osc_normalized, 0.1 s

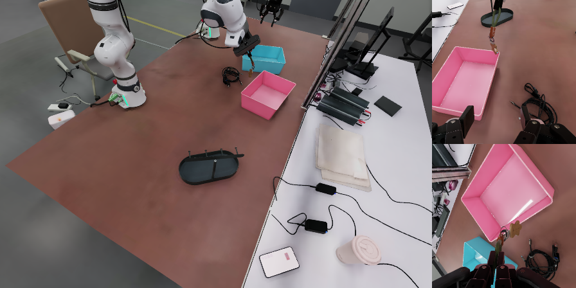R 587 -203 338, 23 54 -81, -65 -53 -54, 7. L 561 161 362, 1 -72 -70, -100 -3 2, 61. Camera 851 -1176 851, -23 56 -80, 89 45 6

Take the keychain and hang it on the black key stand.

[0.025, -0.140, -0.008, -0.022, 0.057, -0.151, 1.00, -0.002, 0.003, 0.002, 0.000, 0.000, 0.000, -0.39]
